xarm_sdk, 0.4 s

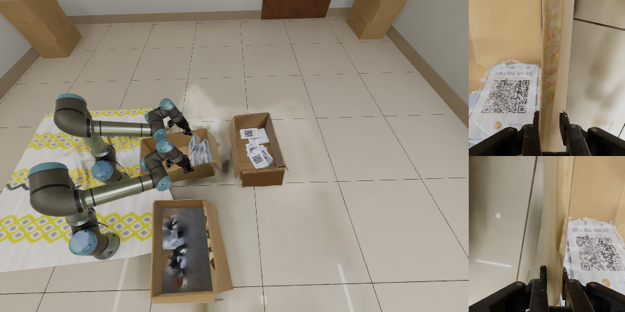R 552 167 156, 26 3 -97, -9 100 0, 18. L 550 469 160, 26 2 -97, -8 100 0, 26. Camera 781 -407 1227, 5 51 -86, 99 -13 -2
right.set_servo_cartesian([552.5, 167.5, 156.1, 179.9, 14.9, -174.7])
right.set_gripper_position(175)
left.set_servo_cartesian([550.0, 468.6, 159.7, 180.0, 15.1, -175.7])
left.set_gripper_position(254)

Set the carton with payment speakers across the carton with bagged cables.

right.set_servo_cartesian([552.2, 167.4, 167.6, 180.0, 14.8, -175.1])
right.set_gripper_position(2)
left.set_servo_cartesian([548.4, 467.8, 170.1, 180.0, 14.7, -175.7])
left.set_gripper_position(0)
